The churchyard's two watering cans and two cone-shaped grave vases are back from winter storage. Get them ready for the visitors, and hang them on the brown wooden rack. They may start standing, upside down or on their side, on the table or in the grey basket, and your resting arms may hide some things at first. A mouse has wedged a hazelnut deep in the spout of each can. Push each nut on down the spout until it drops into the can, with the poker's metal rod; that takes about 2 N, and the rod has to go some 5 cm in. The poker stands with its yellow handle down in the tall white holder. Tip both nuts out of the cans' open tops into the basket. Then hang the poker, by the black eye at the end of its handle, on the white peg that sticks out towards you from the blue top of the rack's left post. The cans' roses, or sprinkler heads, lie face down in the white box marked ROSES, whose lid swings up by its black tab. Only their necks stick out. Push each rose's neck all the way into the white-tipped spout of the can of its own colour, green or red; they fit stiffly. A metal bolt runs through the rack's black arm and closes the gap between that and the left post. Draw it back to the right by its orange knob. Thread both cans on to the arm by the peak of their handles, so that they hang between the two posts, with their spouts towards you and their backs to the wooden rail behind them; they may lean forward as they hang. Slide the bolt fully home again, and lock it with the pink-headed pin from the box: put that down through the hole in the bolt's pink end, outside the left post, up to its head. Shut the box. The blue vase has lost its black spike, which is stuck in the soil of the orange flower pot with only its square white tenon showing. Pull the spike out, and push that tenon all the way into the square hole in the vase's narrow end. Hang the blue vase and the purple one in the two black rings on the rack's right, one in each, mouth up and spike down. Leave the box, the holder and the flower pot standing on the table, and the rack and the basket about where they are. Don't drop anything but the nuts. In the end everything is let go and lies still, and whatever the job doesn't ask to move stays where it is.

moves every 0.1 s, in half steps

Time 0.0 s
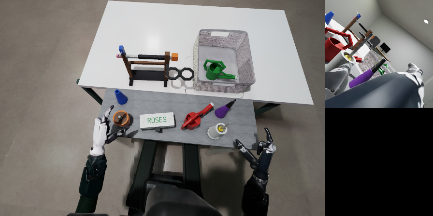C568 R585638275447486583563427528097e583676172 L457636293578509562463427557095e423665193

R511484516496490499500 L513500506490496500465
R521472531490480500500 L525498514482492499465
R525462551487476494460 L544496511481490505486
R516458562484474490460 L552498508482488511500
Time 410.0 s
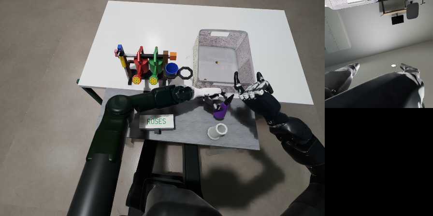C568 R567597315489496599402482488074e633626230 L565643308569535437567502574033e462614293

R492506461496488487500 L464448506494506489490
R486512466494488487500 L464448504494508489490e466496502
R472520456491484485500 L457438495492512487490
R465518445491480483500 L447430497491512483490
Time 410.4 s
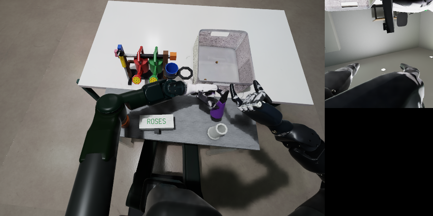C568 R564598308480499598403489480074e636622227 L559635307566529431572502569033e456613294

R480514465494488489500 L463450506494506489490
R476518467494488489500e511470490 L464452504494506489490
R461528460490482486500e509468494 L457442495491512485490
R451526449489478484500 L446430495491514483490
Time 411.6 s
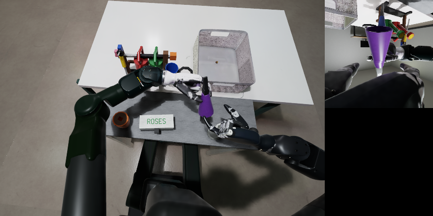C568 R544611289455520587412504453074e637613230 L537613303554505416584498554033e440611292

R472518488495492495500e494482523 L474460500497506492490
R483512493497494496500e498476512 L486472500499504494490
R488498502 L488474502499502494490
R489492510 L488472500499502494490
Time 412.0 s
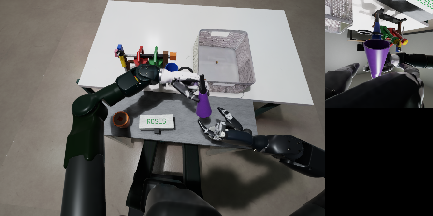C568 R540615288453525584414506450074e635610233 L533610303551501414586498551033e438611292

R490496512 L486470500499502492490e495506497
R488498512 L486472500499504494490e495506497
R490498512e494484515 L488476500499504494490
R489500510500498502500e494480515 L490478500499502494490
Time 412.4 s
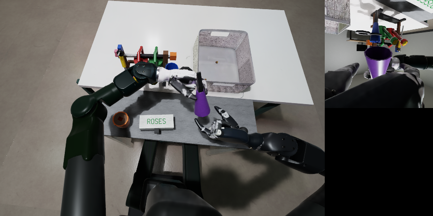C568 R538617290452526584414506449074e634610236 L531607303550499413587496550033e438612292

R491494510 L490480500
R495490509 L494482499
R496492503 L496482501
R500492502 L498484500
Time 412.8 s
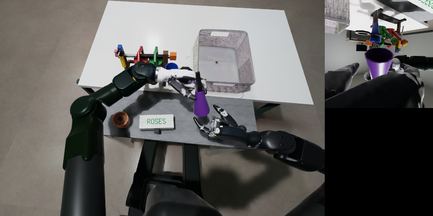C568 R537617291452526584414506449074e634609237 L530607303550499413587496550033e437612291

R500492502 L498484500
R500492502 L498484500
R500492500 L498484500
R500492500 L498484500
R500494500 L498488502
R500494500 L498492502
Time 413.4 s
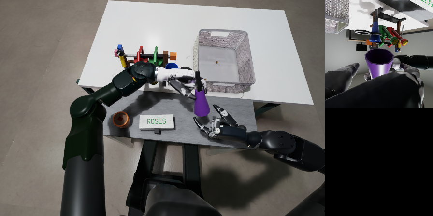C568 R537616291452525584414506449074e634609237 L530606303550498413587495550033e437612291

R500496500 L498494500
R500496500 L500494500
R500496500 L500494500
R500496500 L500494500
R500496500 L500494500
L500494500
L500494500
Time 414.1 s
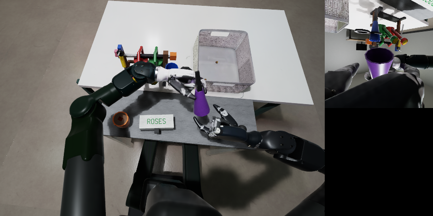C568 R537616291452525584414506449074e634609237 L530605303550498413587495550033e437612291

L500494502
L500494502
L500496500
L500496500
L500496500
L500496500
L500496500
L500496500
L500496500
R497506507500500502500 L500496502
R493512509499500504500 L500496502
R492516511497500507500 L500496500
R493512505 L500496500
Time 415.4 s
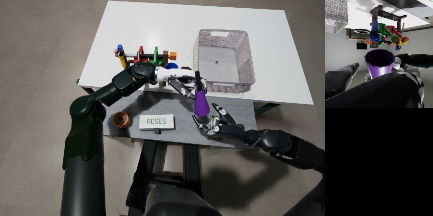C568 R536617292452523584414504450074e633611238 L530605303550498413587495550033e437612291

R493508507 L500496500
R491506510 L500496500
R490504514 L500496500
R490504512 L500496500
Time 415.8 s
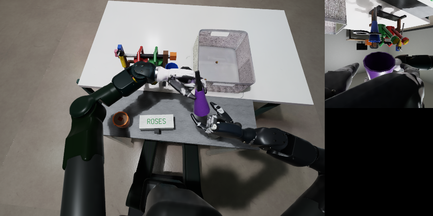C568 R535618294451523584414503450074e632613240 L530605303550498413587495550033e437612291

R493502507502500500460 L500496500
R496502501502500500460
R498502500500500500460e500492502
R500500500500500500460e500490502
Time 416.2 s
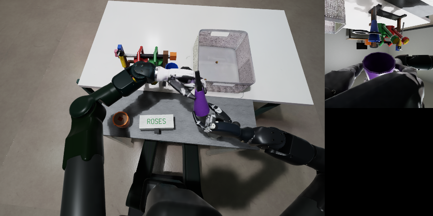C568 R534618295451522584414503450055e631613241 L529605303550498413587495550033e437612291

R500500500500500498460
R500500500500500498460
hold
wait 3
L500500502500502500530
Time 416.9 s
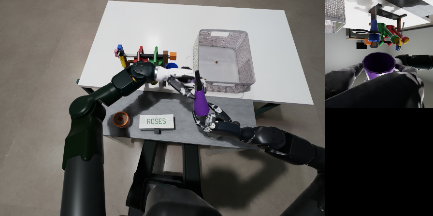C568 R534618295451522585414503450055e631612241 L529605303550498413587495550033e436611291

L500500500500502500530
L500500500500502500520
L500502498500500500506
hold
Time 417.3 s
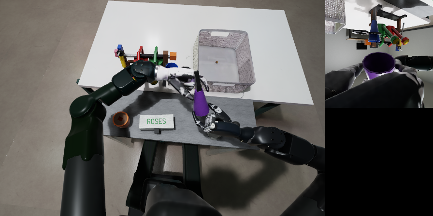C568 R534619295451522584414503450055e631612241 L529604303549497413587495550050e437611291

L500504498
L500506500
L490506516
L483506529
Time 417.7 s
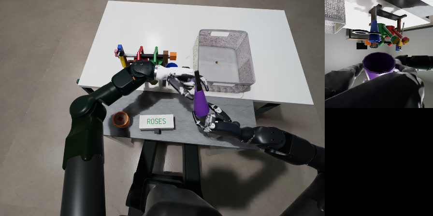C568 R534618295451522584414503450055e631612241 L528605304549497413587495549051e437611292

L475506545
L474504549
R499498508489502506490 L465496544501492496500
R498496514479504509490 L453486536501486492500
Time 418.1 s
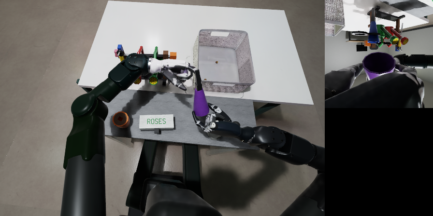C568 R534618295451524584414500449055e631612241 L524604312551496414586494551051e439610292

R498492525472508513490 L439482534500482490500
R497490531468508513490 L430488542498476490500
R498492523481504507490 L452498528499484494500e467522483
R498492523481506507490 L457500521499488494500e475524484
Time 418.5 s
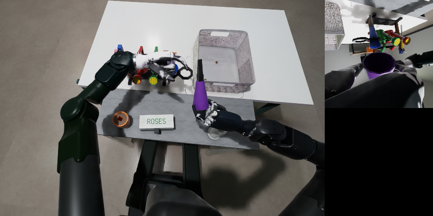C568 R534616299452537579412481456055e630610244 L513598319561492421578486561051e430611289

R496492525470508513490 L457496521497486492500
R495488531468508515490e487476522 L468504515497490496500
R495488531468508515490e487472522 L481508509
R496482535468510515490 L494508501
